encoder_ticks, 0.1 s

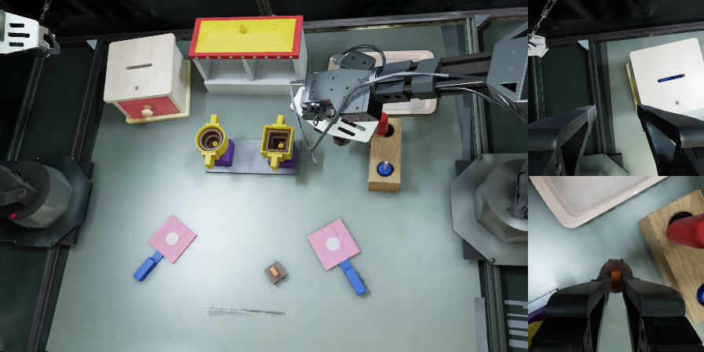R joints -16 3 27 -13 64 111, 127 -168 74, 18 -13 -98, -49 -87 3, 8. L joints 59 -37 33 12 69 -27, 232 377 241, 44 -5 -89, -12 -99 0, 43. Camera -241 -192 854, 33 20 -92, 7 -98 -18
1860,2086,2354,1895,2774,3306,8,2715,1629,2427,2183,2834,1745,43

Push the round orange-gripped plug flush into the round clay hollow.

1891,2088,2199,1903,2873,3133,0,2746,1630,2444,2174,2821,1756,44
